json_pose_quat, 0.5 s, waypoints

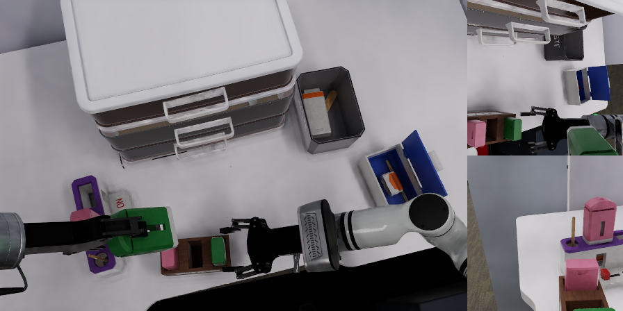R 238 14 123, 11 85 -51, 99 -13 -1, 59. L 262 138 364, -1 -71 -71, -1 -71 71, 33. Camera 159 27 978, 27 -6 -96, -21 -98 0
{"right": {"position": [0.238, 0.014, 0.123], "rotation": [0.331, -0.655, -0.570, -0.370], "gripper": 0.059}, "left": {"position": [0.262, 0.138, 0.364], "rotation": [0.384, 0.923, -0.006, -0.005], "gripper": 0.033}}

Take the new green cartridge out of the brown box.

{"right": {"position": [0.240, 0.033, 0.113], "rotation": [0.330, -0.651, -0.575, -0.371], "gripper": 0.017}, "left": {"position": [0.261, 0.139, 0.364], "rotation": [0.384, 0.923, -0.007, -0.006], "gripper": 0.000}}
